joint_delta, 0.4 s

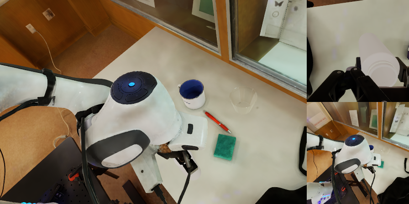R joints -31 15 6 -137 -7 152 -8, 458 -210 174, -1 -2 -100, 21 98 -2, 54. Camera 411 -416 730, 18 60 -78, 69 -64 -34

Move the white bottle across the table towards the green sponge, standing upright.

R469572497551515521439460
